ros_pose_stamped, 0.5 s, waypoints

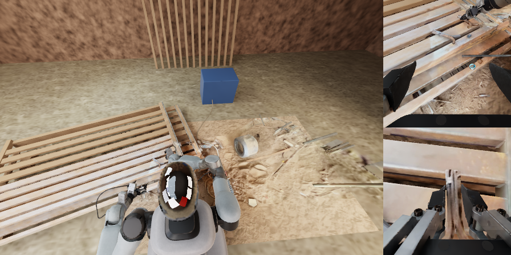R 630 157 259, 60 28 -74, 43 -90 0, 20. L 302 327 436, 78 -23 -58, -28 -96 0, 92. Camera -100 -35 1562, 63 -4 -77, -7 -100 -1
right_pose: {position: {x: 0.6300, y: 0.1573, z: 0.2586}, orientation: {x: -0.911, y: -0.206, z: -0.349, w: 0.077}}
right_gripper: {position: 0.0198}
left_pose: {position: {x: 0.3019, y: 0.3268, z: 0.4363}, orientation: {x: 0.879, y: -0.125, z: 0.455, w: 0.066}}
left_gripper: {position: 0.0922}

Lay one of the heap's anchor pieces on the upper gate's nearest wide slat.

right_pose: {position: {x: 0.6326, y: 0.1619, z: 0.2457}, orientation: {x: -0.911, y: -0.205, z: -0.350, w: 0.077}}
right_gripper: {position: 0.0000}
